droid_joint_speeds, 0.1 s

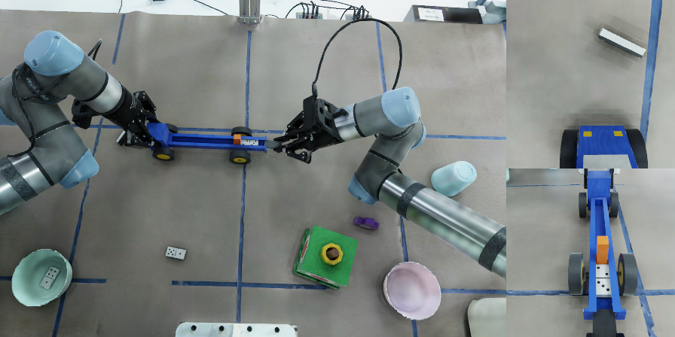R joints 41 -47 45 4 129 2, 543 -91 46, 2 74 -67, 100 -2 0, 22. L joints -46 -122 -76 -129 -131 -157, 550 213 72, -2 -34 -94, 100 -1 -2, 47. Camera 195 -22 807, 35 0 -94, 2 -100 1

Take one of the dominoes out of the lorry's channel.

[0.05, -0.10, 0.21, -0.10, 0.05, 0.00, 1.00, 0.00, 0.00, 0.00, 0.00, 0.00, 0.00, 0.93]
